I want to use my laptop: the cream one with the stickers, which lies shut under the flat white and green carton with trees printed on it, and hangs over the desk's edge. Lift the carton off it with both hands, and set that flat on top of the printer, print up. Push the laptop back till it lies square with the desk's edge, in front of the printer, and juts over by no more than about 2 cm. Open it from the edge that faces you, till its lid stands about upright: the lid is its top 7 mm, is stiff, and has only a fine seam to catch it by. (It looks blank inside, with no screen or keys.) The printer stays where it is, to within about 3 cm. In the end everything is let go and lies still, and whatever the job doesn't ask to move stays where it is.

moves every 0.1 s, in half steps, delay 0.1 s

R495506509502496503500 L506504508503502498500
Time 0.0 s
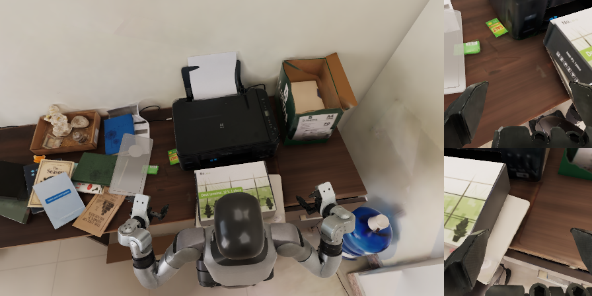C559 R573722339463558573591505542081e576720278 L438724331529557577595495468082e442723270

R491510517506492508500 L513508513508506494500
R482518532513486513500 L523516525514512489500
R477524542518482516500 L531522532520516487500
R469532551522476518500e479524512 L539528543523518484500e534530504
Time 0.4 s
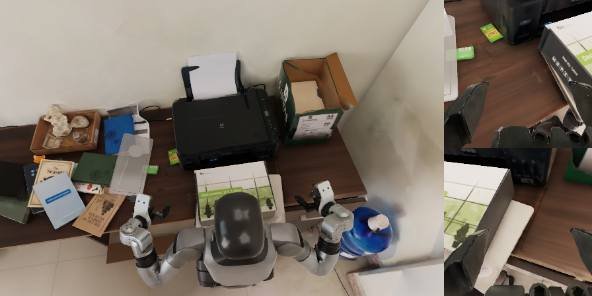C559 R571725343454549574587510548081e574723280 L441727335537549579592490463082e445727271

R465534556523474520500e482520517 L545530546527520483500e534528504
R461534560526470523500 L552528548529526482500
R460534562528470526500 L550528550529524479500
R461538560527470524500 L551532551531524481500
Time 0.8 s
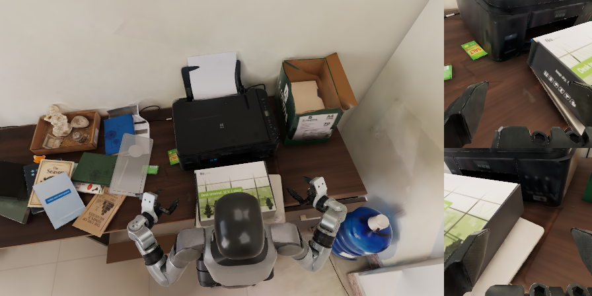C559 R565731354437531572577513562081e570728285 L448732343551530581586487451082e452732274

R459544558526472523500e488512556 L552538548529524482500
R460554542521478517500e490508542 L551548538523520487500
R460558530516482513500 L548554528518516491500
R467548513511490507500 L540552514510510497500e518508503
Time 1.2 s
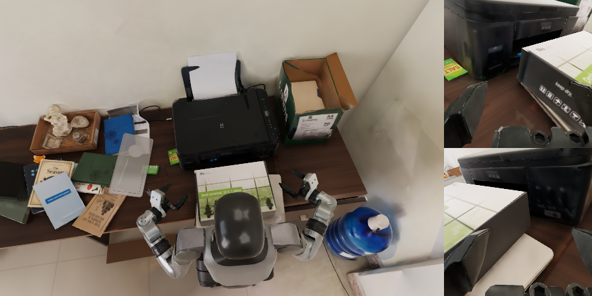C559 R559741362426514566567514573081e567731293 L456741350560514578580485441082e457737278

R473540504506494501500 L530542509506506501500e509502498
R483522501505496496500 L519520505504504502500
R490506503505496496500 L514502504504502499500
R495494504 L507494502
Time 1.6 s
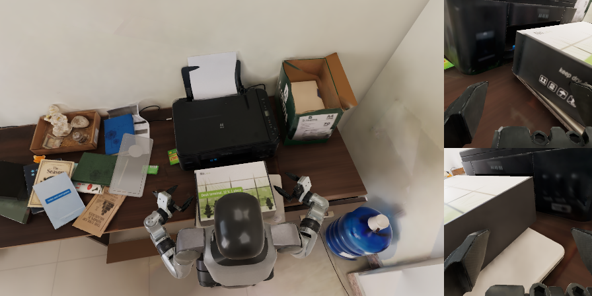C559 R556747362425513564566514574081e565732295 L459747351562513577578486440082e459737279

R495492504 L507492502
R495490504 L507492502
R495490504 L507492502
R495492504 L506492501
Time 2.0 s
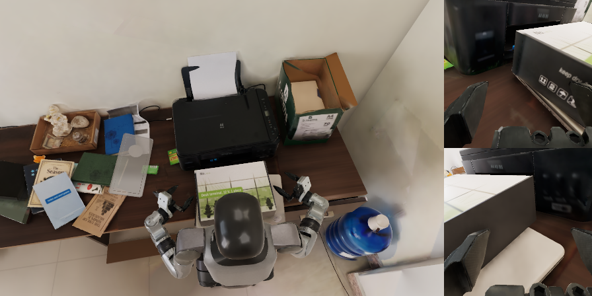C559 R556747362424513564565514575081e565732295 L459747351562513577578486439082e459737279

R497492502 L503494500
R498496501
hold
hold
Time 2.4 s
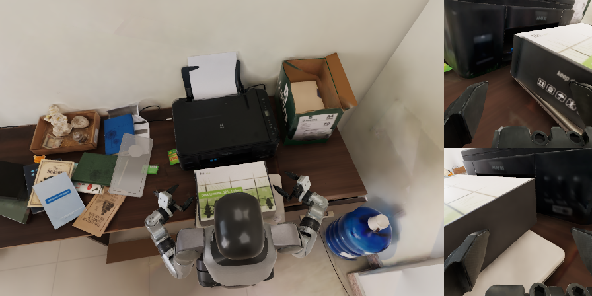C559 R555746363424513564565512575081e565732295 L460746351562512577578487439082e460737278

hold
R490498497 L511500501
R476498496 L527498502500502500500
R472500497500502503500 L532498502
R467502493 L535498503
R466502489e493504475 L538498500
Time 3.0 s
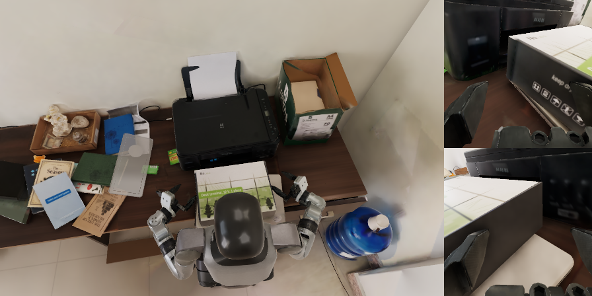C559 R552745362424512565566512575081e563733293 L462745351561512579579487441082e462738277

R464502487e496502475 L543496499
R455500485498494504500 L550494496502508499500
R444498481498490507500 L558492492500512497500
R443498479498488507500 L561492490502516496500
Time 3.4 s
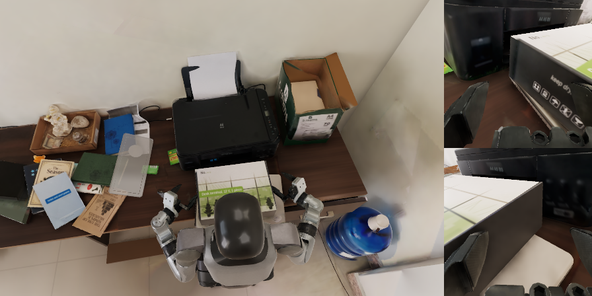C559 R552745362430514570571509569079e563733289 L463745352554514583584490447080e464738275

R444494481498484507500 L559486491501520494500
R446488484499480508500 L559480491504526492500
R448474486499480508500 L565464489503526490500
R447458488500480510500 L561450493505524491500
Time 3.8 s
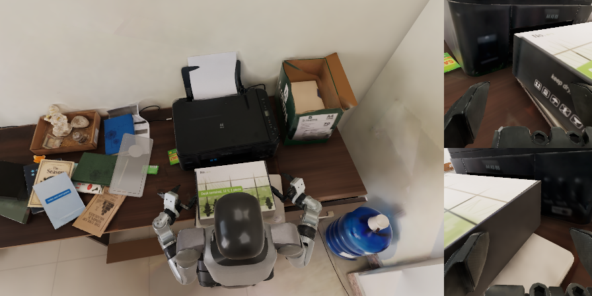C559 R551745362433518572574510567078e563733287 L462745351551518584586489450079e464737274

R440432489504478512500 L556424493508518491500
R437412492508476514500 L553404496514516492500
R433388492508476514500 L549382494514512492500
R430374492508476514500 L551370493512510493500
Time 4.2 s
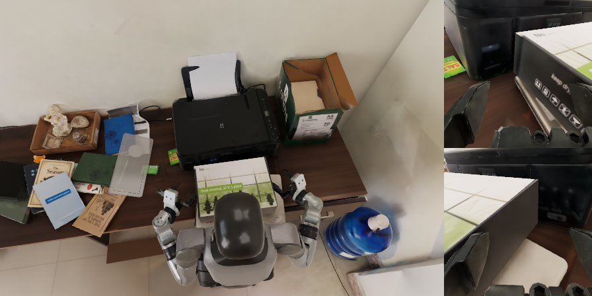C559 R551736364435520574576510564078e565731288 L462736352544521587590489457079e461737275

R428364491508476514500 L551360493512508493500
R428366486507474515500 L554364488511510494500
R428374483506474513500 L559376484508514494500
R432380482504474512500 L568378479509516493500
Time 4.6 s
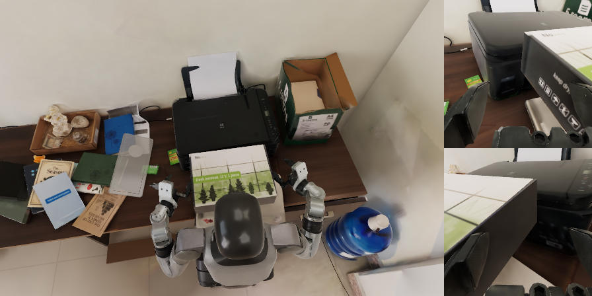C559 R548715367437517576578510562078e569728297 L458717354529521593596492472079e449732280

R436400477503472510500 L571386477511520494500e408420522
R431416471500468510500 L570406475505524493500e413396480
R430452464500464510500 L567436482505526483500
R429472462502460509500 L562452488510528477500
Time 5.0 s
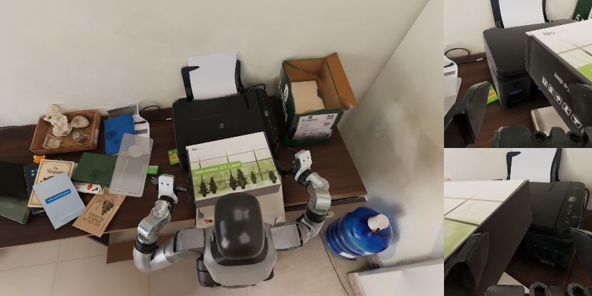C559 R549701370443516580582510556076e572724309 L459703353521522595598498478077e435720281

R429490459501456507500 L558468487511532481500
R429488462503456507500 L556472486509532485500
R429488462503456507500 L556474486508532488500
R429488462505458509500 L556476486508530491500
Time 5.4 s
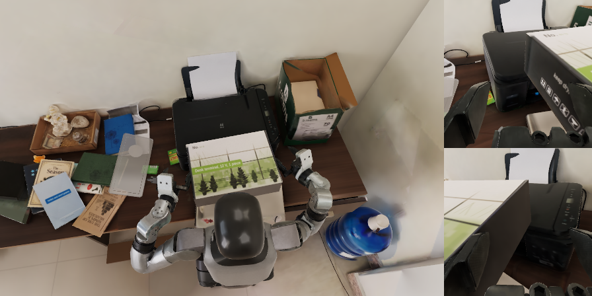C559 R549702369443517580582510556076e572723310 L459702353522520595597495478077e434718281

R428486465505458509500 L556476486508530491500
R428486465505458509500 L556476486508530491500
R428484465505458509500 L556476486508532491500
R430484464505458509500 L556476486508532491500
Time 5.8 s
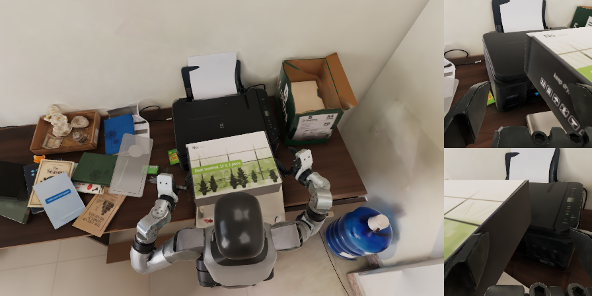C559 R549702369443518580582511556076e572723310 L459702353522520596598495478077e434718281

R430484464505458509500 L556476486508530491500
R428484465505458509500 L556478486508530491500
R428484465505458509500 L556478486508530491500
R425482473506460508500 L552478497508530491500
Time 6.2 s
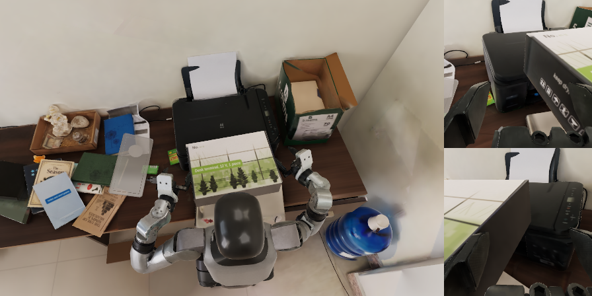C559 R549702369443518580582511556076e572723311 L459702352523519596597494478077e434718281

R421480484506460508500 L547476508508530491500
R414480502505464506500 L541474529507528492500
R410480513503466507500 L537474540505528493500e481470533
R403478529505470506500 L532474556507526492500e479466545
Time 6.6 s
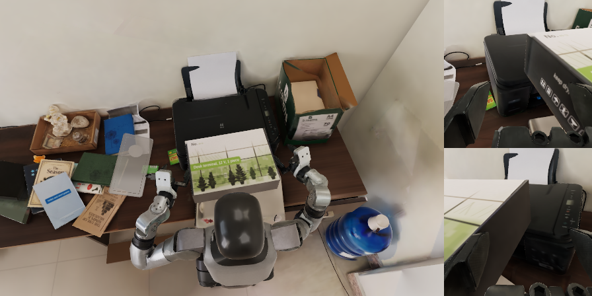C559 R547701374445518581583509555076e570722314 L457701358522519596598495479077e433717285

R399478540505470506500e473484550 L528474567507526492500
R394476554507474505500e472480551 L525470582508524491500
R389474560505474506500 L524468588509522493500
R390474567506474508500 L525470592509520493500
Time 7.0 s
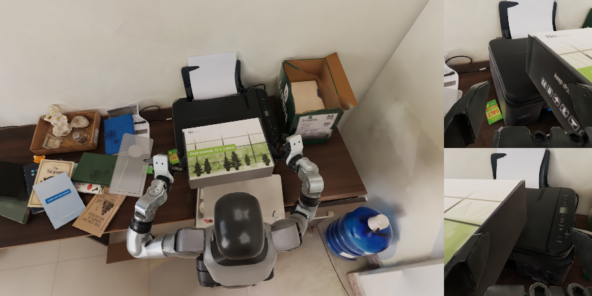C559 R544701387452521585588508547076e567718322 L452700373520520596598495481077e431711295

R394474572508476507500 L529472594508518494500
R397476577509476508500 L536476597508518494500
R396474581509478508500 L540478598508516494500
R395470584512478508500 L541476600511516494500
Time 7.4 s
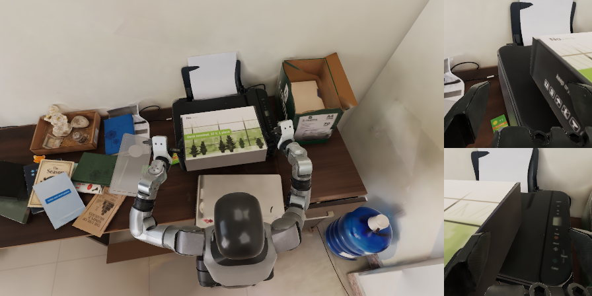C559 R541703404460524588591506540076e562713330 L448702391514524596599496487077e433707308

R394468585512480508500 L544470603512516493500
R393470581515480509500 L547470601512516493500
R393476578512480508500 L550468598515516493500
R393492552511476507500 L553482573513518494500
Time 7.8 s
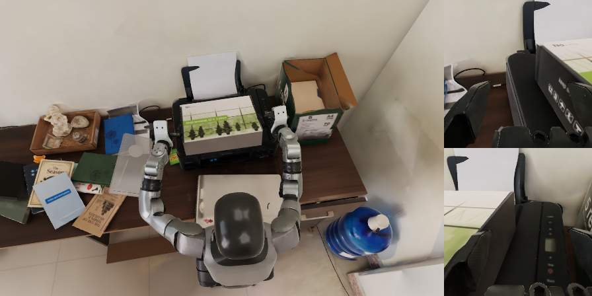C559 R540703421467522592594505533076e556706337 L445704408507524597600497493077e439705320

R397508528508474507500 L558490551513522494500
R400508503508472507500 L562492527512524493500
R403500493508472507500 L567486516514526492500
R404490489511470507500 L570474511518526491500
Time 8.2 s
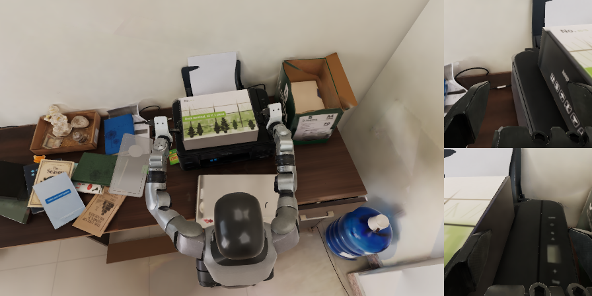C559 R538709426468522592595504532076e552703339 L443709412506525597600498494077e443705324

R406496488509470508500 L570482508517526492500
R408496487506472508500 L570482508512524493500
R406498485502472506500 L570480508508524494500
R406498485499472506500 L569480506505524493500
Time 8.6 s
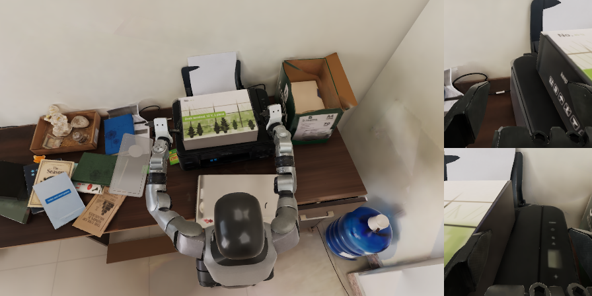C559 R538708426467517593594503533076e552704339 L443709413507520598600498493078e443706324

R406498485498472507500 L569480506507524492500
R408498487498472507500 L567478508507524492500
R408498487498472507500 L567478508507524492500
R408498487498472507500 L569480506505524493500
R408498484499472506500 L567480508505524493500
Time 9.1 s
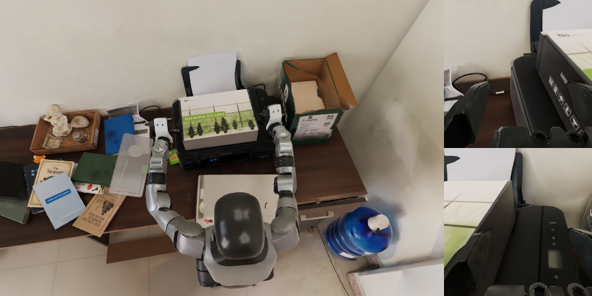C559 R538708426467517593594503533076e552704339 L443709413507520598600498493078e443706324

R408498484498472504500 L567480508505522493500
R436496490498480504495 L544482503503516495495
R463494496500488503495 L518484501503510498495
R492492473498488501481 L504488473500512500481
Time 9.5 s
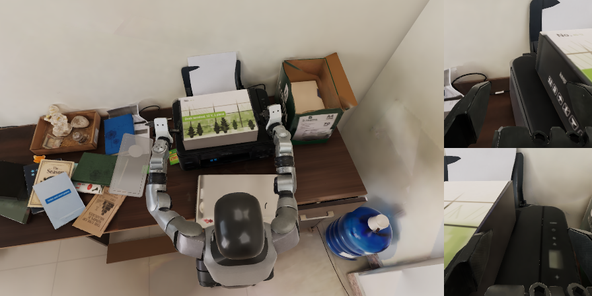C559 R537708426466517593594503534071e553706338 L444709413508520598600498492072e441706322

R518488452498488497485 L489490445497512502485
R517484412495478494476 L493486408495516504476
R521468391495474491482 L499458390502518503483
R506472373495468491478 L524450383504526502479
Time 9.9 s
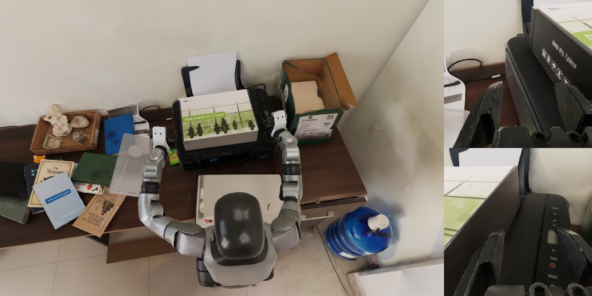C559 R542710413457523587590503543041e561711331 L443714398518529594598499482042e435707312

R502480371494468492486 L534452386504526502487
R504494371495472494484 L538460393504522502485e477496413
R511500373495476494490 L540466399507518502491e488504420
R514510374496480495489 L540472406507516502489
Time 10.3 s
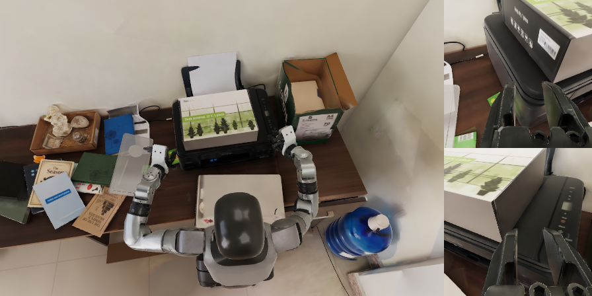C559 R544712390445531577581501558020e572716318 L450716377531536588595497468022e429707294

R519514377496484495494 L537480409505512506493
R519518380496488495493 L539488415505510506492
R524518383498490494495e515518401 L539500418503510507500
R523524384498490494495 L538510419502510509500
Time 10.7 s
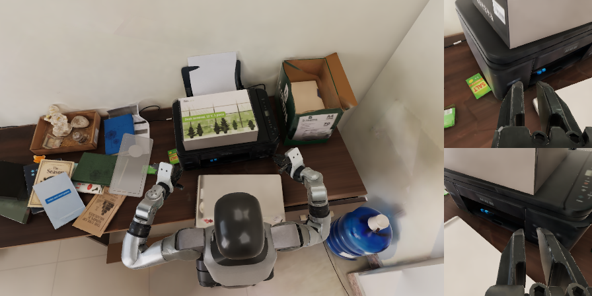C559 R547718367438537569575503566011e577720300 L459719359539539583591496459011e431710280

R528528388499492493500 L538518419502510509500
R525534390501492492500 L536528417503508510500
R522536393502492493500 L536534417503508510500
R516544395504492492500 L536542417505510509500
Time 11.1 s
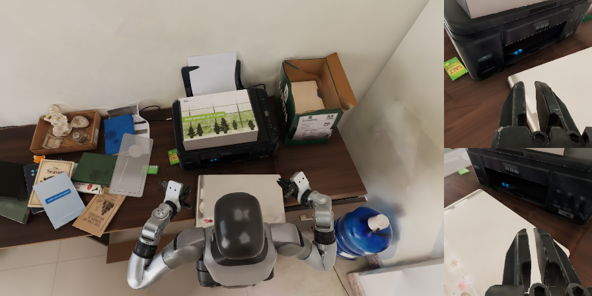C559 R550726346434542563571505570007e574721278 L467727343542544579589495455010e437710265

R513552395505494493500 L545542418511516504500
R503564398505494493493 L555536425524520498490
R495574401505492496493 L554552421524520498490
R486582409506492498500 L548578413517522499500
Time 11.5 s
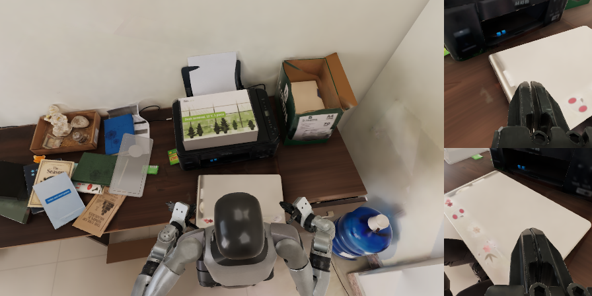C559 R550736328433540562568502573000e561719260 L473736328548538579586497449000e446702251

R479588412506492501500 L544588411515522496500
R474580423503494500500e453484471 L539580418513522494500
R476572432501496502500e477480477 L534570427512518493500
R481556444 L527554440509514495500
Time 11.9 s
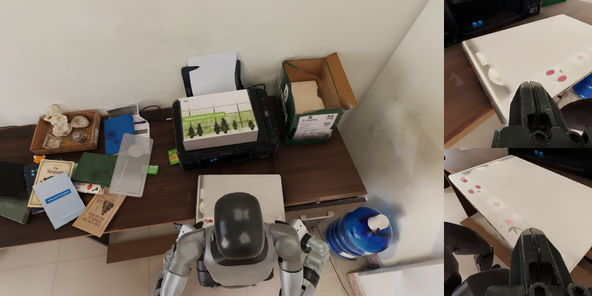C559 R546749315429537560565500576000e551719254 L479749316557528577581500441000e456707246

R485546456501500504500 L521544450505510496500
R493528469 L514528466502508499500
R498516478e504490492 L509516480
R500508487e505488491 L506508488
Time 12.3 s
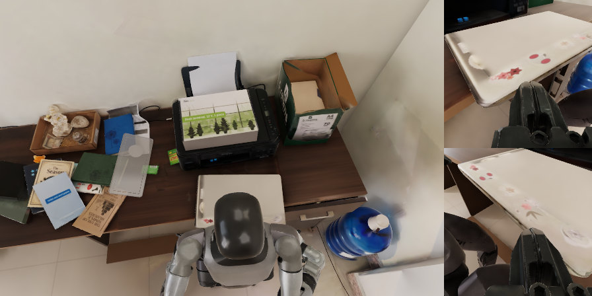C559 R544753311428535560563499577000e550718253 L481754311560524576578501438000e458711246

R501506489494504499500 L504506489
R501506492496506501500 L503506490
R503506490494504499500 L504506492
R502504493 L502504493
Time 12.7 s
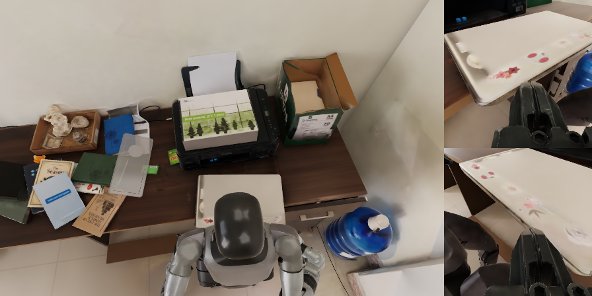C559 R544754311428535560564499577000e550717253 L482754311561524576578501437000e458711247

R503504495 L501502494
L499502496
hold
hold
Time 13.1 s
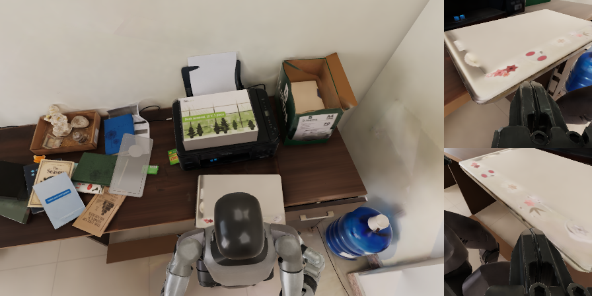C559 R544754310429536560564500576000e550717253 L482754310561525575578500437000e458712247

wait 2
R503516500 L501514502500498500500
R504530502 L501530504
R505542503 L502544509498496501500
R507548505500496500500e526520523 L502548509
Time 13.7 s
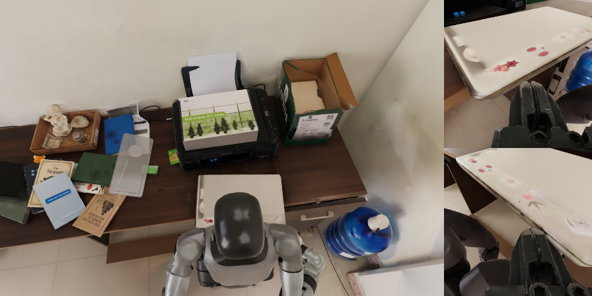C559 R545758311429536560565501576000e552719254 L482758311560525576578500438000e459714248

R505540509e529514520 L502538512
R500528513 L501528514
R495508519504502502500 L499510518502498499500
R499498521506502501500 L499500521503496498500
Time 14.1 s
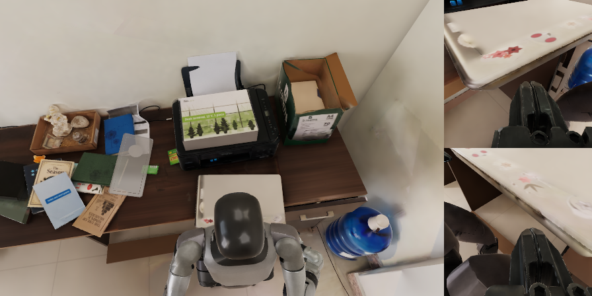C559 R546764312428537559564501577000e555721258 L482763313560526576579500438000e460719250

R501494527506502501500 L497494522503494498500
R501490533506502501500 L498490527506494498500
R503490536 L500490528506496498500
R503490539e516504510 L500490526504496499500
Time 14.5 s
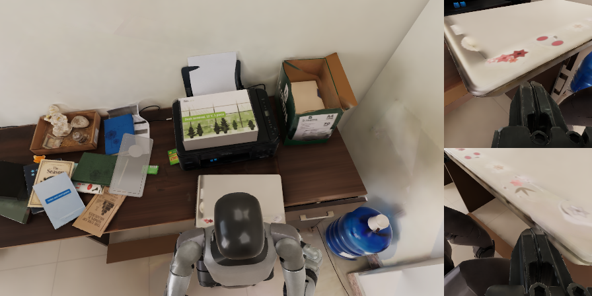C559 R546764315428537559564501577000e556722259 L482763315559525577580501439000e460720251

R505490547506504498500 L501490527504496499500
R504486556509506498500 L501488530507496499500
R503484559510506497500 L501486530509496498500
R501484556509502495500 L502486529509496498500
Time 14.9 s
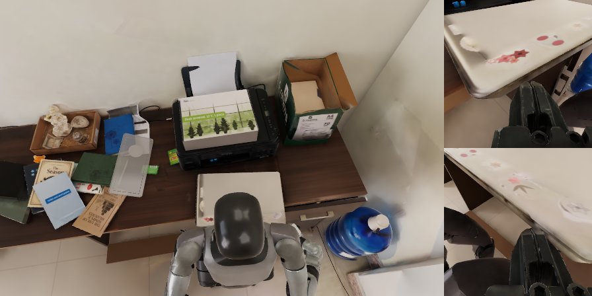C559 R547764320430539559565502576000e558723260 L483763318558525577580500440000e460720252

R500484554507500497500 L504488527506496498500
R500484554506500495500 L504488527506496498500
R501484556506502495500 L507488528506496498500
R498484555506502495500 L507490528507496499500
